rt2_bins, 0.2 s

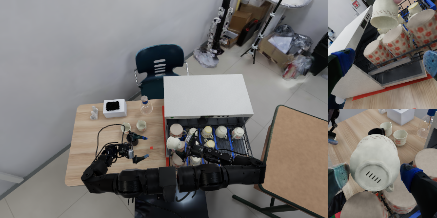R 217 -55 258, 47 81 -34, 83 -54 -15, 65. L 217 106 245, 5 -100 -5, -79 -1 -61, 91. Camera -129 16 1263, 50 -2 -87, -7 -100 -2

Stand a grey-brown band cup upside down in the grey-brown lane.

0 134 93 138 106 126 117 189 139 137 126 132 133 168 1
